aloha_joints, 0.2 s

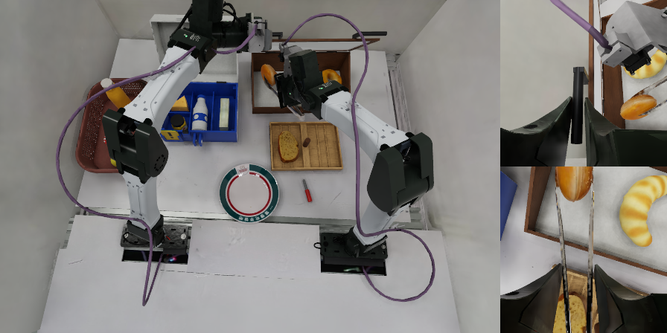R joints 28 109 86 -21 5 4, 452 -79 143, 66 26 -70, 37 -93 1, 35. L joints -22 120 117 -17 48 63, 521 -4 314, 33 -91 -25, -69 -5 -72, 11. Camera -26 25 839, 31 0 -95, 5 -100 2
[-0.382, 2.093, 2.041, -0.296, 0.836, 1.103, 0.13, 0.494, 1.908, 1.496, -0.360, 0.090, 0.075, 0.41]

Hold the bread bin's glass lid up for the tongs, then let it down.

[-0.382, 2.093, 2.041, -0.296, 0.836, 1.103, 0.06, 0.494, 1.941, 1.412, -0.275, 0.098, 0.079, 0.20]
